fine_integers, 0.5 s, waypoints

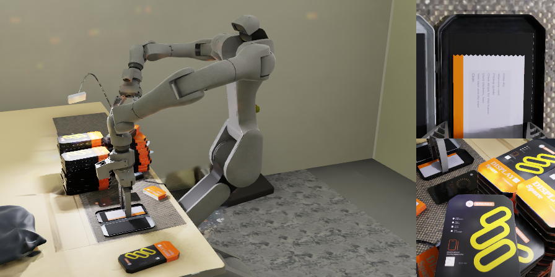R 142 -365 232, 35 60 -72, 86 -50 0, 111. L 239 88 16, -1 0 -100, 4 -100 0, 66. Base. Camera 506 1706 887, -32 -88 -34, -94 34 0
14239,-36543,23150,-22657,-13020,-9159,11090,23861,8775,1588,31402,707,-98,6604,0,0,0

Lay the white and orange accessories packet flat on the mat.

14226,-36556,23123,-22660,-13017,-9150,11214,24116,8808,1681,31377,665,-11,6525,-1,15,2
